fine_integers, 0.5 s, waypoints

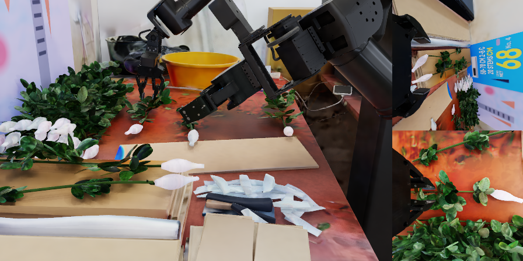R 550 -379 70, 15 0 -99, 99 0 15, 29. L 362 332 241, 80 -22 -56, -26 -97 0, 107. Camera 319 1005 452, 4 -94 -34, -100 -4 0
54993,-37896,7003,21467,21394,1564,2874,36245,33197,24076,26510,-3536,14009,10740

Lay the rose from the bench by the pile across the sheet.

54646,-37565,1968,21526,21487,1557,472,36245,33197,24076,26510,-3536,14009,10740
